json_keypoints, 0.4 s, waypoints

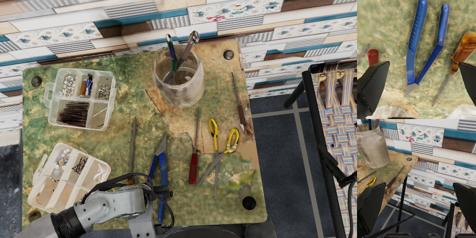R 240 -267 186, 87 41 -28, 42 -91 -5, 82. L 159 140 78, 6 -4 -100, -4 100 -4, 81. Camera 148 -9 848, 24 9 -97, -7 -99 -11
{"right": {"points": [135.6, -316.8, 219.6, 218.6, -221.2, 188.6, 260.9, -313.7, 183.9]}, "left": {"points": [151.8, 144.6, 197.3, 156.5, 190.4, 75.5, 160.9, 89.5, 79.7]}}

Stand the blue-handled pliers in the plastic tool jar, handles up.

{"right": {"points": [135.6, -316.8, 219.6, 218.6, -221.3, 188.7, 260.9, -313.8, 184.0]}, "left": {"points": [147.4, 144.4, 189.4, 143.0, 193.8, 68.9, 148.8, 92.2, 70.0]}}
